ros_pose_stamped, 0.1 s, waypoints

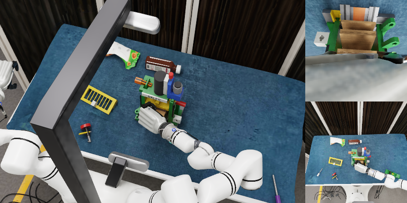R 410 -21 119, 67 -3 -75, -2 100 -5, 74, tips -14 57 144, -26 145 142, -27 81 80, -45 84 77, -63 89 72. L 315 492 271, 46 -10 -88, 88 20 43, 46, tips 11 71 142, 25 133 141, 30 85 81, 49 88 78, 67 93 74. Camera -295 -242 1502, 47 16 -87, 31 -95 0
right_pose: {position: {x: 0.4098, y: -0.0207, z: 0.1185}, orientation: {x: -0.016, y: 0.934, z: -0.021, w: 0.356}}
right_gripper: {position: 0.0744}
right_thumb: {thumb_x: -0.0145, thumb_y: 0.0565, thumb_z: 0.1441}
right_index: {index_x: -0.0264, index_y: 0.1449, index_z: 0.1418}
right_middle: {middle_x: -0.0272, middle_y: 0.0806, middle_z: 0.0803}
right_ring: {ring_x: -0.0452, ring_y: 0.0841, ring_z: 0.0769}
right_little: {little_x: -0.0632, little_y: 0.0886, little_z: 0.0718}
left_pose: {position: {x: 0.3153, y: 0.4919, z: 0.2712}, orientation: {x: 0.623, y: 0.744, z: 0.111, w: 0.213}}
left_gripper: {position: 0.0462}
left_thumb: {thumb_x: 0.0113, thumb_y: 0.0713, thumb_z: 0.1419}
left_index: {index_x: 0.0248, index_y: 0.1332, index_z: 0.1411}
left_middle: {middle_x: 0.0304, middle_y: 0.0853, middle_z: 0.0811}
left_ring: {ring_x: 0.0488, ring_y: 0.0884, ring_z: 0.0785}
left_little: {little_x: 0.0665, little_y: 0.0932, little_z: 0.0740}

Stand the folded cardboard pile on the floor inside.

right_pose: {position: {x: 0.4192, y: -0.0202, z: 0.1182}, orientation: {x: -0.017, y: 0.935, z: -0.022, w: 0.353}}
right_gripper: {position: 0.0539}
right_thumb: {thumb_x: -0.0145, thumb_y: 0.0560, thumb_z: 0.1442}
right_index: {index_x: -0.0264, index_y: 0.1450, index_z: 0.1417}
right_little: {little_x: -0.0632, little_y: 0.0886, little_z: 0.0717}
left_pose: {position: {x: 0.3153, y: 0.4922, z: 0.2708}, orientation: {x: 0.624, y: 0.744, z: 0.116, w: 0.211}}
left_gripper: {position: 0.0517}
left_thumb: {thumb_x: 0.0113, thumb_y: 0.0715, thumb_z: 0.1418}
left_index: {index_x: 0.0248, index_y: 0.1321, index_z: 0.1409}
left_ring: {ring_x: 0.0488, ring_y: 0.0884, ring_z: 0.0784}
